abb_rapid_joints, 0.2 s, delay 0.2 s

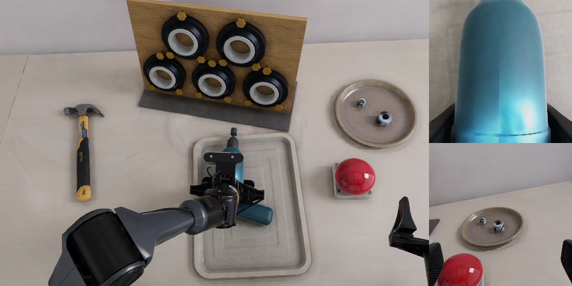R joints -16 1 -1 -3 17 8, 183 -335 198, 97 -15 -20, -18 -98 -10, 100. L joints -55 114 -56 50 27 -91, 296 40 25, 49 -3 -87, -10 -100 -2, 66. Camera -1 0 877, 43 8 -90, 1 -100 -8
T_ROB_R: MoveAbsJ [-16.2,0.9,-0.9,-2.8,16.7,7.9], vmax, fine, tool0;
T_ROB_R: g_MoveTo 99.6;
T_ROB_L: MoveAbsJ [-54.8,114.0,-56.1,49.9,26.5,-91.4], vmax, fine, tool0;
T_ROB_L: g_MoveTo 65.5;

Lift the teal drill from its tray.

T_ROB_R: MoveAbsJ [-13.8,5.2,-3.9,-3.0,19.4,6.7], vmax, fine, tool0;
T_ROB_L: MoveAbsJ [-53.9,111.8,-59.6,42.3,29.5,-82.5], vmax, fine, tool0;
T_ROB_L: g_MoveTo 24.3;
